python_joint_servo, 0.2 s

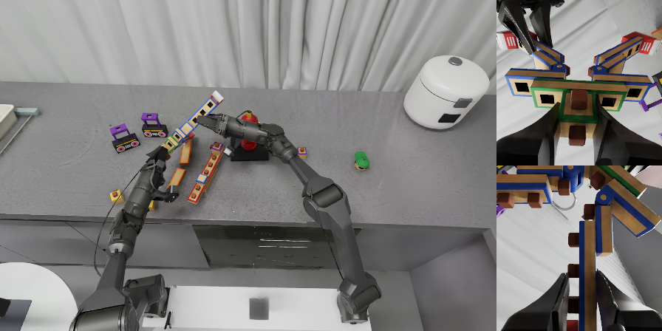R joints 30 133 -122 -71 -55 -63, 441 164 228, 13 98 18, -72 -3 69, 26. L joints 12 57 -27 44 -37 84, 334 271 196, 98 -21 2, 13 53 -84, 31. Camera -145 11 870, 55 1 -83, 3 -100 0
right.servo_j([0.521, 2.322, -2.122, -1.243, -0.956, -1.091])
right.gripper.move(0.026)
left.servo_j([0.207, 0.998, -0.466, 0.765, -0.645, 1.458])
left.gripper.move(0.031)

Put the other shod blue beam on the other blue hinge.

right.servo_j([0.523, 2.353, -2.155, -1.218, -1.008, -1.055])
right.gripper.move(0.000)
left.servo_j([0.214, 1.018, -0.462, 0.742, -0.687, 1.503])
left.gripper.move(0.000)
